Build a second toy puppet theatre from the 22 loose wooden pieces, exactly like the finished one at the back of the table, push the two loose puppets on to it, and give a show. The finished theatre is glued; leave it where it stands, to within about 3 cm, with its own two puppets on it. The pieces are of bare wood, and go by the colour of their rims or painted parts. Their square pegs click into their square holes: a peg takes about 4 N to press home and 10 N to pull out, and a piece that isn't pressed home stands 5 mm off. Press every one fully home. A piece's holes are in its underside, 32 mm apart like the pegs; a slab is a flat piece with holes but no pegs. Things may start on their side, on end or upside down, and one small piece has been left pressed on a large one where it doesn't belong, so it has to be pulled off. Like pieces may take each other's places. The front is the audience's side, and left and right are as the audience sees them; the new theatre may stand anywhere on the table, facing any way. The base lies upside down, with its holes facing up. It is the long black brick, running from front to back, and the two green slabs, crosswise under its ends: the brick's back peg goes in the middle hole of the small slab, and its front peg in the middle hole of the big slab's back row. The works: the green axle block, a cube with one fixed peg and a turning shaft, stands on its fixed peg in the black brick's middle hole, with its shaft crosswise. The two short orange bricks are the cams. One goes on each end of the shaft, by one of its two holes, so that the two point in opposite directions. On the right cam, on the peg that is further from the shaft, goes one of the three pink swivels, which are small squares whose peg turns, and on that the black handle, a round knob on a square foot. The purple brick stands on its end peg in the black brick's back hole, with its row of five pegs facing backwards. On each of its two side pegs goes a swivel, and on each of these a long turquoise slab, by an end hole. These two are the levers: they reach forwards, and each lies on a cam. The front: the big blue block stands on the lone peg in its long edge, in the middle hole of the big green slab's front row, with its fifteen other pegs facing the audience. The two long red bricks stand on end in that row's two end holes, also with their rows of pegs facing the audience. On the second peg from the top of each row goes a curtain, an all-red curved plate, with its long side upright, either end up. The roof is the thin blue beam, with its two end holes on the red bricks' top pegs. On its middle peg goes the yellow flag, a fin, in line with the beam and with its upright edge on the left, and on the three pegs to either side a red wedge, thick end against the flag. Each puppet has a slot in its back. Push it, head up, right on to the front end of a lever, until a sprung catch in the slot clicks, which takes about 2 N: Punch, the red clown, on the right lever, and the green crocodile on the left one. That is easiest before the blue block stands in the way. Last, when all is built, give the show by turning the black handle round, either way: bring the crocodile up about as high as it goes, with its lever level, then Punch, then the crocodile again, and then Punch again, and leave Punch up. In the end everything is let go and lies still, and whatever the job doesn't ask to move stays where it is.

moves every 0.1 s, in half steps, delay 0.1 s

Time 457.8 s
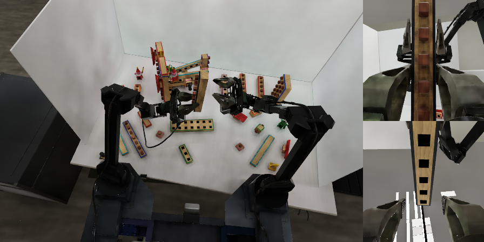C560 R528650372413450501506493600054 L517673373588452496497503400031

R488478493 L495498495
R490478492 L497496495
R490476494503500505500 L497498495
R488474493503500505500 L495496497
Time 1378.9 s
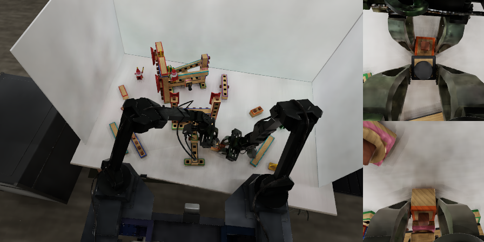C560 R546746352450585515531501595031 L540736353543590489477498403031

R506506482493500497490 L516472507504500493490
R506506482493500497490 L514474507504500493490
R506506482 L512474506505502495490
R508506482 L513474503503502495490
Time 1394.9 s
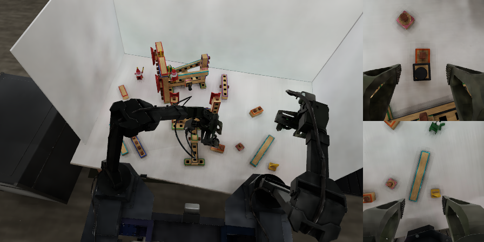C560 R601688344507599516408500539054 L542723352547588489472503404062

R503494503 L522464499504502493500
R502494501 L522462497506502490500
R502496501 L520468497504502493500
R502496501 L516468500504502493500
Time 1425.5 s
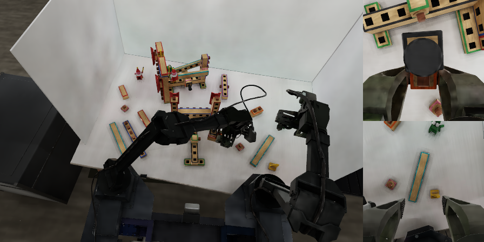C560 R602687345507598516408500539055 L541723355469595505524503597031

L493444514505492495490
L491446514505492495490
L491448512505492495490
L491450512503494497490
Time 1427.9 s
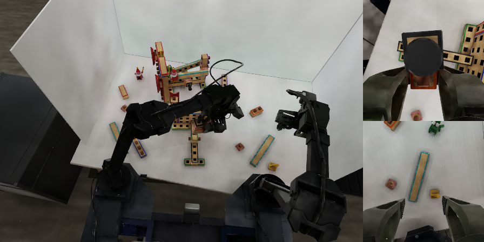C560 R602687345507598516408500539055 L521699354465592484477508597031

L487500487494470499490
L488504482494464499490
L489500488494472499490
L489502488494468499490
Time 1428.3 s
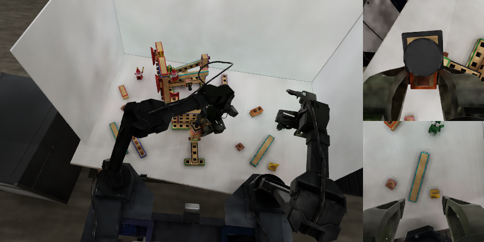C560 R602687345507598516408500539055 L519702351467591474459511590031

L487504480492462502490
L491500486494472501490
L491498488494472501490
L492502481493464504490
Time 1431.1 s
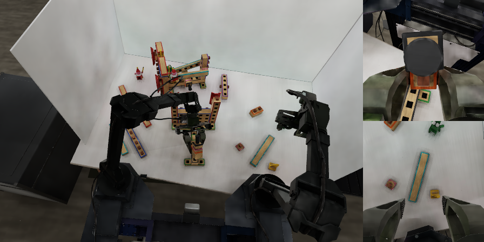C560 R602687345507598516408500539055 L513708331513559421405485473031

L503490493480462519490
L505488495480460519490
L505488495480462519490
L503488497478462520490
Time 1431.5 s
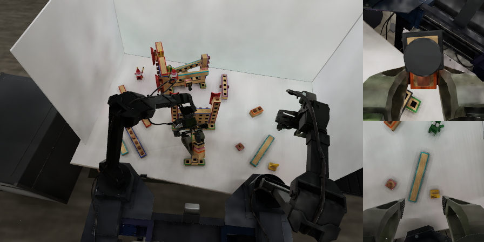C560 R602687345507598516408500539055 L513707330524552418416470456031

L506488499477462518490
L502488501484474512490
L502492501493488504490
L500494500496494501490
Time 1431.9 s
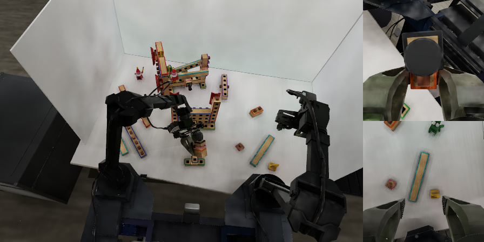C560 R602687345507598516408500539055 L514706329534546418428457446031

L500494500
L498494500
L498494500
L498494500
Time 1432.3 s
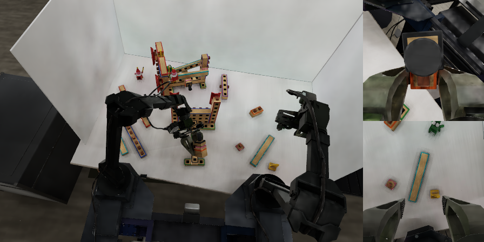C560 R602687345507598516408500539055 L514706329535546418428457446031

L500494502
L498496500
L500494500
L498494500
L499494502
L500492500
L500494500
L500494498
L500494500
L500494500
L498496500
L498494500
L498496500
L498496500
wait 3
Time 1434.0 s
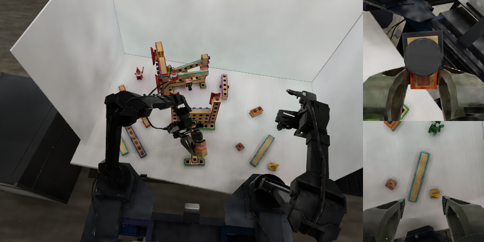C560 R602687345507598516408500539055 L514705329535546418429456445031

hold
hold
L502498500492490508490
L503496497483476516490
L506496501478468520490
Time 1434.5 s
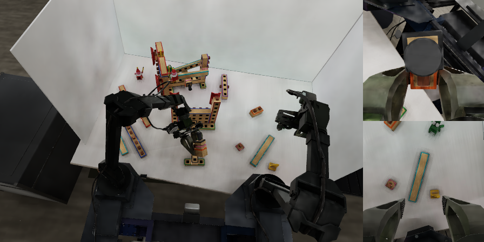C560 R602687345507598516408500539055 L514705329537544418433452444031

L507496504477466518490
R491504506501502504488 L503498505481472515490
R480510513500504508488 L505498505484478512490
R474514519500506510492 L503500503486482511490
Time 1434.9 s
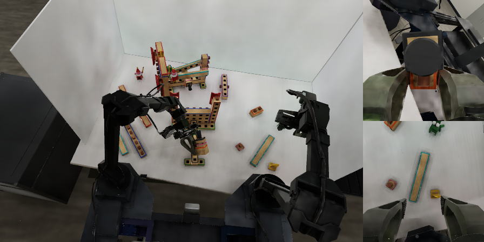C560 R601687345507598516408499540047 L515704329547538421449438440031

R470516521500504510500 L503498503488484509490
R479512515500502508500 L503500503493490506490
R476512514500504508500 L502502501493492506490
R473512515500506510500 L503502503491490506490
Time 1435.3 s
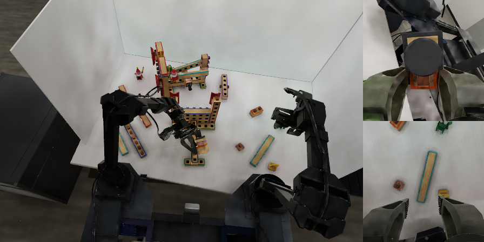C560 R598689348502599516410495543043 L516703330552535422457432440031

R469514517500506510500 L503502503492488508490
R467514518501506512500 L501502504490488509490
R467514516501506512500 L503500503491490506490
R469516516501508512500 L501500504491490506490
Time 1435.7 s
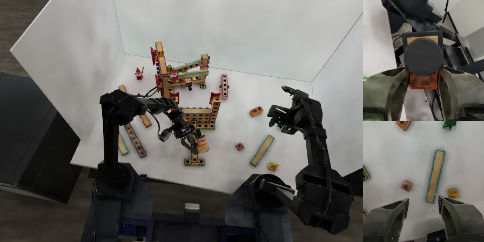C560 R593691351497599517412489547043 L516703330555534424464427442031

R466516514499508513500 L503500503491488506490
R464520513497508513500 L501502504490488509490
R463518511497508513500 L501502504491490506490
R465518510496508511500 L500502502491490506490
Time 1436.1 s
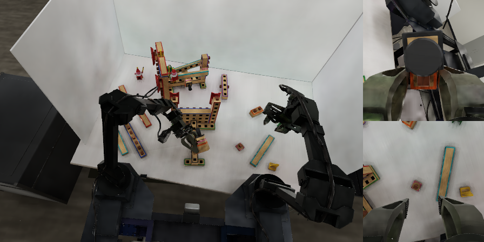C560 R589693354491598517416483552043 L516702330559532426471423444031

R463518511496506511500 L501502506491488506490
R465520508496506511500 L503502503489488507490
R473514506498504509500 L501502504493492506490
R473514506498506509500 L501502504493492506490
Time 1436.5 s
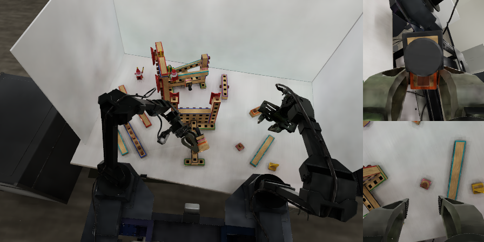C560 R584695356486598517420479556043 L517702331562530428477419447031

R468514505496508511500 L501502504491490506490
R464518504494508512500 L501502504489490507490
R462516505494508512500 L501502504489490507490
R464518504494508512500 L501502506489488507490
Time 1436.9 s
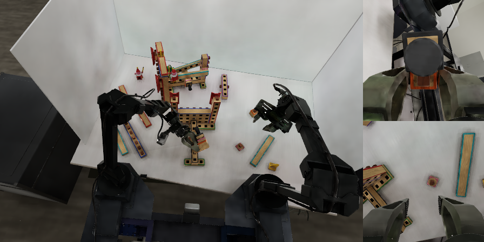C560 R579697358481597516424475561043 L517702332565528429482416450031

R464518504496508511500 L501504504490488509490
R464516504496510511500 L501502504490488509490
R464518502494510510500 L501500504489490507490
R464516502494510510500 L499502506487488507490
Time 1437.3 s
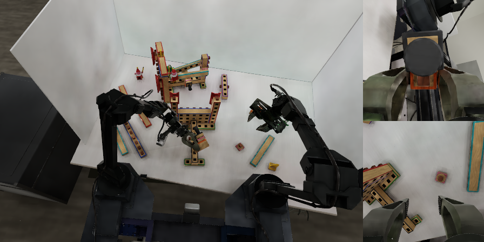C560 R574699359476596516430472566043 L517701332568527432489412454031

R464516502493510512500 L501502506489488507490
R464516502493510512500 L500502508489488507490
R467514499494508510500 L501502504489490507490
R467514499494508508500 L499502504489490507490
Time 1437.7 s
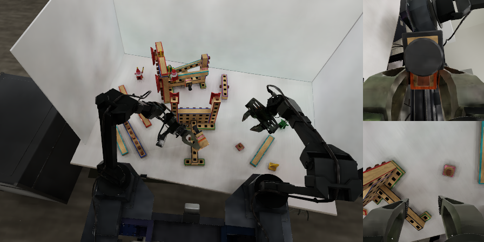C560 R569701361471595514437470572043 L517701333572525435495409459031

R465516500494508508500 L501504504489490507490
R465518498492510510500 L501504506487490507490
R463516498492510510500 L499504506487488507490
R465518498492512510500 L499504506485488508490
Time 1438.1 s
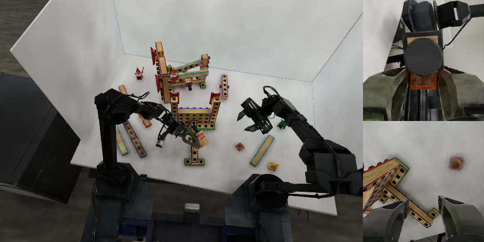C560 R563703362467594513443470577043 L517701334575524438501406465031

R470512497494508508500 L499504504489490507490
R470514495494508508500 L499504502489492507490
R468516495492508508500 L499504504487490507490
R464516494492510508500 L500502508487488507490
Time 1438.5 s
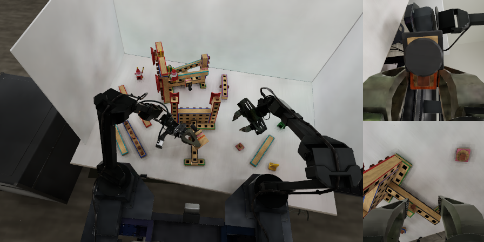C560 R559705363464592511450470581043 L517701335578522441506404471031

R463516492490512509500 L499504506487488507490
R462516495490510509500 L499502506487488507490
R474512494493506506500 L499504504489492505490
R474512494493508506500 L499504504489492505490
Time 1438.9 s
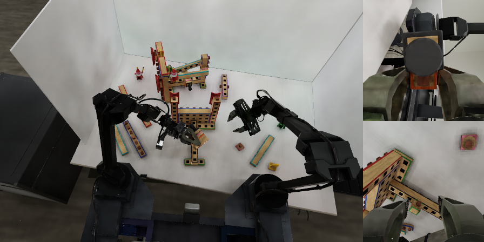C560 R553708363460591509457472586043 L517700336580521445511403479031

R471514492491510506500 L499504506487490505490
R465516492489512507500 L497506507485488508490
R464516488489512507500 L497506505485488508490
R465516490490510509500 L497506507485488508490
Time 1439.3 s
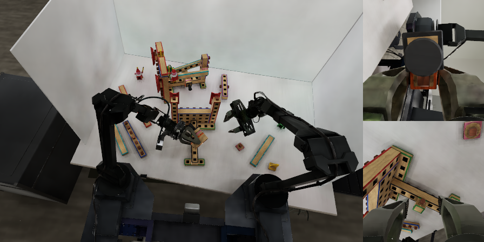C560 R549709363458590508464475590043 L517700337583520448515402486031

R469518489489510507500 L498504509485488506490
R466518487487512507500 L497504507483488506490
R464516486487512507500 L498506509483486508490
R466518485487512505500 L497506507483486508490
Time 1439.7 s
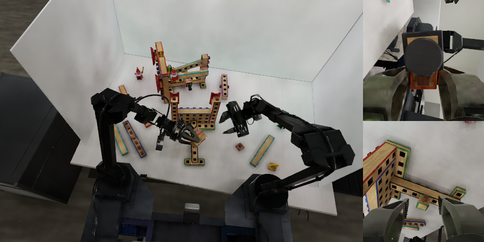C560 R544712363454589506473479594043 L517700339586519452519402496031

R470516486489512505500 L497506505485488508490
R470516484489512505500 L497506507485488506490
R470518484487512505500 L497506507485488506490
R467518483487512505500 L496506509483488506490
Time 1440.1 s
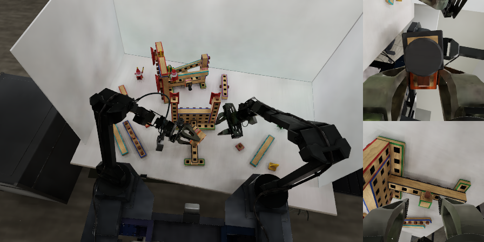C560 R539715362452588505481485597043 L517700340589518457522403505031

R467520483487512505500 L496506509483488506490
R472516484489512505500 L497506507487490505490
R474516484488512503500 L496508507485488506490
R473518482486512503500 L495508505485488506490
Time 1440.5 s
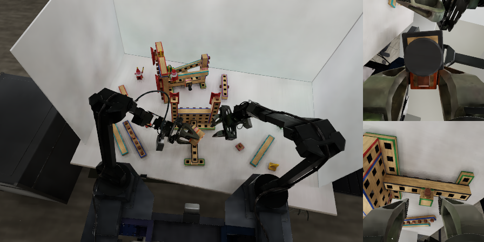C560 R534717361450587503490491599043 L516701342591517462524404515031

R471520480486512503500 L496506507483488506490
R469520481486512503500 L496506509483488506490
R473516482488510503500 L496508509485488506490
R477522483492506500500 L494508508485488506490
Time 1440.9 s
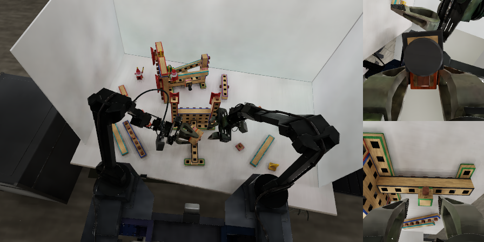C560 R530721360449586500498498600043 L516701343593517467526407526031

R479524489494504501500 L493508506485488506490
R478528487 L492508508483488506490
R478528487 L492508510481486506490
R483520490 L495510505485490506490
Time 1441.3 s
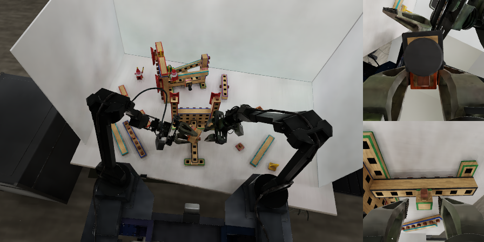C560 R526725359448585500501501600043 L515701345595516472526410536031

R489510490 L492508510479484505490
R495504489 L489512513471478507490
R498502490 L485512516465474508490
R498502490 L484512518463472509490
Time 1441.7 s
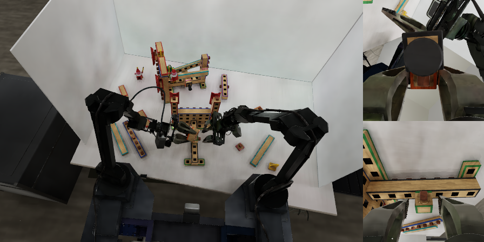C560 R525727359448585499501501600043 L513702348597516480524417551031

R498500490 L482514519463472509490
R498498490 L480516519463472507490
R497500488 L478520520463472507490
R498500490 L479522515463472507490
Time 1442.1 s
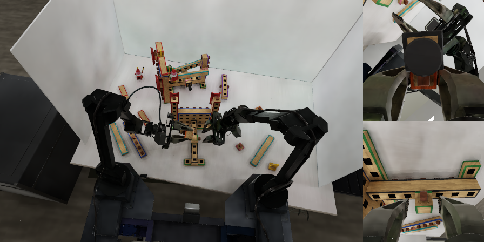C560 R525727359448585499501502600043 L510703352598518493517432571031

R498500490 L479526515464472506490
R498500490 L478528513466474506490
R498500490 L483524508476482504490
R498498490 L483528506476484504490
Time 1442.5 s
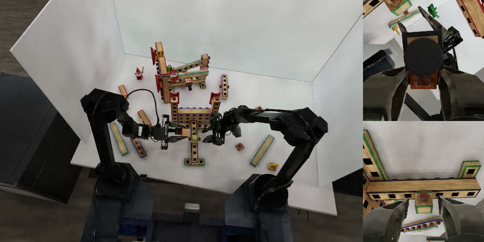C560 R525727359448585499501501600043 L507706355598520506506448585031

R498498490 L481532505472482504490
R498498492 L481534505473482506490
R498498490 L482538502479484505490
R498498490 L485542499481488506490
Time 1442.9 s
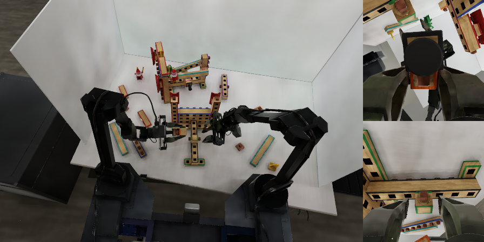C560 R525727359448585499501502600043 L504709357596523513497460591031

R497500488 L487544499483490506490
R498498490 L485544497485490508490
R498500490 L485544495485490508490
R498498490 L486538495487492505490
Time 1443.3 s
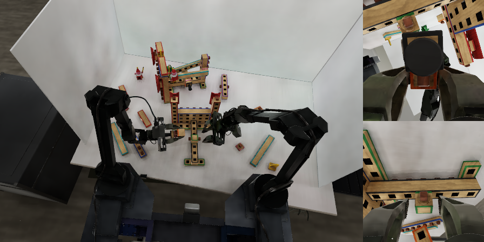C560 R525727359448585499501502600043 L502714359595527519491467594031

R497500488 L490538492489496507490
R497500488 L489540490489496507490
R498500490 L489542490489496507490
R498498490 L489542490491496506490
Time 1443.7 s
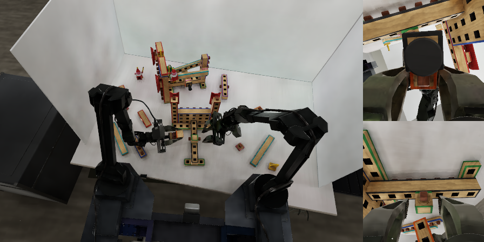C560 R525727359448585499501502600043 L500720359593530521487472595031

R498498490 L491540488492498508490
R497500488 L491536488491498506490
R498500490 L492534485491498506490
R498498492 L493532487493498506490
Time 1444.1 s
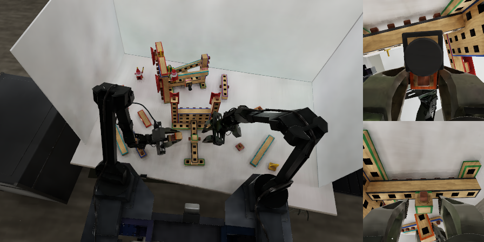C560 R525727359448585499501502600043 L499725359591534523485475596031

R495498489 L492530485493500506490
R497498488 L494528485493500506490
R500500490 L496524484495500503490
R498498490 L501518487
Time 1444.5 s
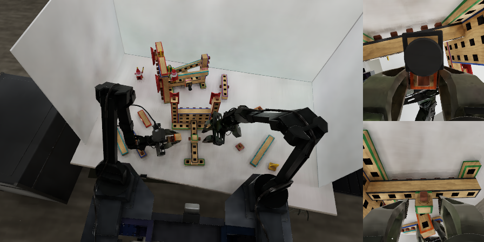C560 R525727359448585499501501600043 L498728359590536524483477596031

R497500488 L505516486
R498498490 L511514485497504503490
R498498492 L515512484497506503490
R498498490 L514512482497506503490
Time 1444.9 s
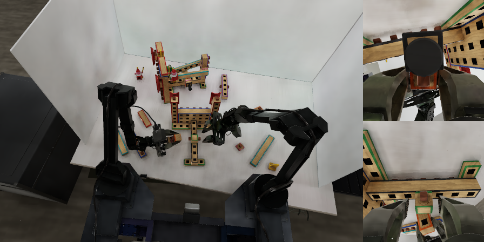C560 R525727359448585499501501600043 L498729359589537525482478596031

R497500488 L513512487
R497500488 L514512489
R498498492 L516512488
R498500490 L516512490
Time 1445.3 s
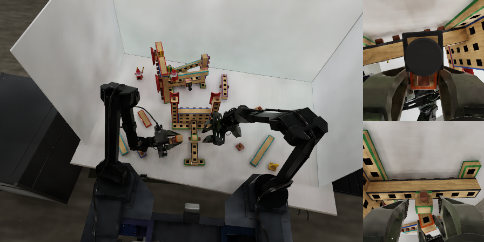C560 R525727359448585499501501600043 L500730359589538525483478596031

R498500490 L516512490
R498500490 L515512492
R498500490 L514512491
R498500490 L510510489
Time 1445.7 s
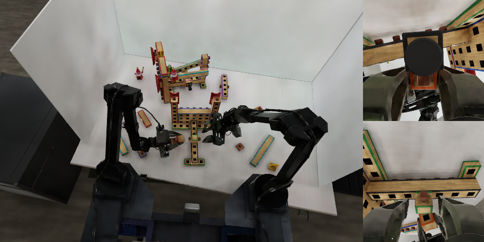C560 R525727359448585499501501600043 L502730359589538525483478596031

R498498490 L508508490
R497500488 L504510491
R498498490 L505508495
R498500490 L504510491
R497500488 L506510488
R498498490 L504510491
R498500490 L506510490
R500500490 L506510490
R498498490 L504510489
R500500490 L504508491
R497500488 L506508490
R498498490 L504508491
R498500490 L504510489
R498498490 L504508491
R498498490 L504508491
R497500488 L504510489
R500500490 L504508489
R498498492 L504510491
R497500488 L506510488
R498500490 L504508491
R497500488 L504508491
R498498492 L504508491
R497500488 L504508489
R497500488 L504508491
R495508487498500499500 L504510489
R489516488 L506510488
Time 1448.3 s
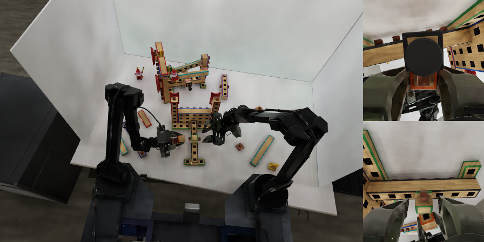C560 R525727359448585500501501600043 L502731359589538525483478596031

R485520489 L504510491
R485518489 L504508491
R486514493 L504508491
R485510495502500500500 L504510491
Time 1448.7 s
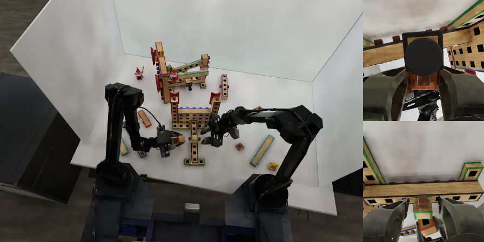C560 R523731359449586499502502600043 L502731359589538525483478596031

R487508497 L504508491
R485508497 L506508488
R485508499 L504508493
R490504500 L504508491
